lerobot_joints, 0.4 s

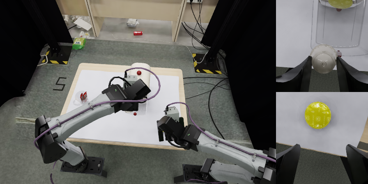R joints 58 70 42 -37 24 40, 175 -121 91, 56 12 -82, 22 -98 1, 78. L joints -50 89 85 -63 -29 -45, 259 92 211, 59 4 -80, 3 -100 -4, 41. Camera -88 25 880, 54 3 -84, 7 -100 1
{"right_j1.pos": 58.4, "right_j2.pos": 70.0, "right_j3.pos": 42.2, "right_j4.pos": -36.6, "right_j5.pos": 24.5, "right_j6.pos": 39.6, "right_grip.pos": 89, "left_j1.pos": -50.3, "left_j2.pos": 88.8, "left_j3.pos": 85.2, "left_j4.pos": -63.2, "left_j5.pos": -29.2, "left_j6.pos": -45.3, "left_grip.pos": 47}

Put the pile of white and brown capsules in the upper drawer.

{"right_j1.pos": 58.4, "right_j2.pos": 70.0, "right_j3.pos": 42.2, "right_j4.pos": -36.6, "right_j5.pos": 24.5, "right_j6.pos": 39.6, "right_grip.pos": 90, "left_j1.pos": -48.3, "left_j2.pos": 98.4, "left_j3.pos": 91.0, "left_j4.pos": -56.9, "left_j5.pos": -27.7, "left_j6.pos": -43.4, "left_grip.pos": 35}
